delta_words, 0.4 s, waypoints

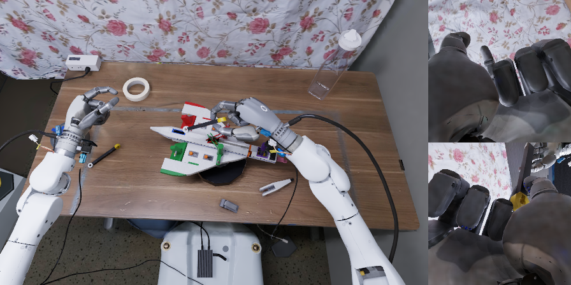R 4 585 340, -90 44 2, 19 43 -88, 7, tips -33 -159 228, -31 -172 229, -13 -144 135, 8 -147 132, 28 -154 129. L -275 600 432, 94 -3 34, -32 25 91, 20, tips -58 150 223, -58 179 224, -25 147 126, -5 154 128, 13 161 121. Camera 947, 1 90 43, 100 -1 0

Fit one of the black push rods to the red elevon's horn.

R up 18 near 19 tipnear 8 cw 2 tipleft 20 close 7t500500500i500500500r500500500 L right 33 up 7 near 21 tipaway 3 cw 4 tipright 6 open 9t499498501i499503501
